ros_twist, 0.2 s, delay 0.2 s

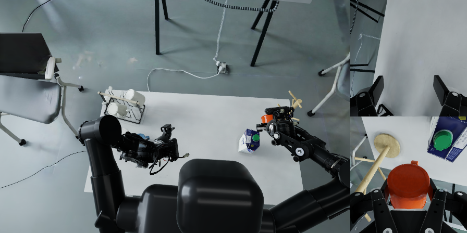R 421 -354 243, 50 -17 -85, -5 97 -22, 63. L 368 82 166, 59 -35 -73, -80 -15 -58, 79. Camera -9 49 1222, 42 3 -91, 5 -100 -1

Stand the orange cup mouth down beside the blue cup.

right_twist: {linear: {x: 0.032, y: 0.229, z: -0.053}, angular: {x: 0.95, y: 0.19, z: -0.83}}
right_gripper: {position: 0.022}
left_twist: {linear: {x: -0.008, y: -0.085, z: 0.048}, angular: {x: -0.20, y: -0.25, z: -0.29}}
left_gripper: {position: 0.080}
